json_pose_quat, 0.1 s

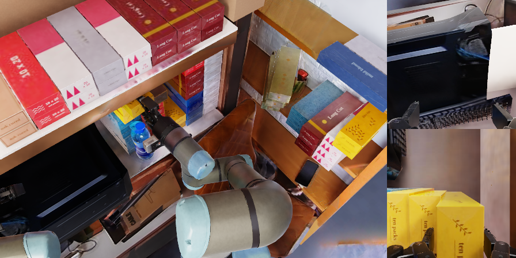R 538 -124 394, 96 27 0, 0 0 100, 61. L 375 317 423, 47 2 -88, -1 100 2, 88. Camera -128 0 1235, 50 -24 -84, -43 -90 0
{"right": {"position": [0.538, -0.124, 0.394], "rotation": [0.428, 0.427, 0.563, 0.564], "gripper": 0.061}, "left": {"position": [0.375, 0.317, 0.423], "rotation": [0.244, -0.001, 0.970, 0.008], "gripper": 0.088}}

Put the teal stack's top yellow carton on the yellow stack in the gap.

{"right": {"position": [0.538, -0.123, 0.395], "rotation": [0.427, 0.426, 0.563, 0.565], "gripper": 0.019}}
